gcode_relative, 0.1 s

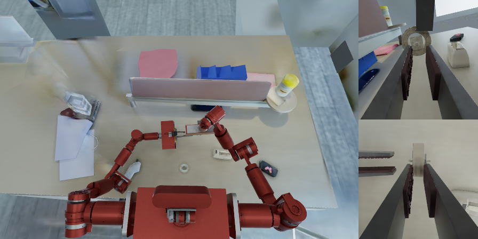R 411 -96 147, 21 1 -98, 8 -100 0, 11. L 421 -49 113, 9 -100 0, -97 -9 -21, 14. Camera 16 3 1213, 41 1 -91, 2 -100 -1

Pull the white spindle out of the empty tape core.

T1 G91 G1 X0.0 Y0.0 Z0.0 A0.0 B0.0 C0.0 S4.8
T2 G91 G1 X0.2 Y0.6 Z-0.2 A0.0 B0.0 C0.0 S14.1
